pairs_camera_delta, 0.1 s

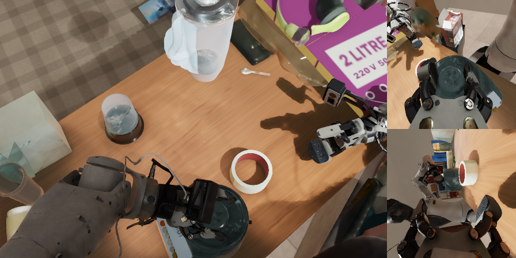R 261 37 806, -96 29 4, 15 39 91, 119. L 62 172 706, 92 28 28, -21 95 -24, 60. Camera 847, 0 -43 -90

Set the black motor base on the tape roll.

R: position x=+0 y=+0 z=+0 grip=+1 | L: position x=+4 y=-8 z=-10 rotation rx=+0.4 ry=+1.4 rz=-0.7 grip=-41
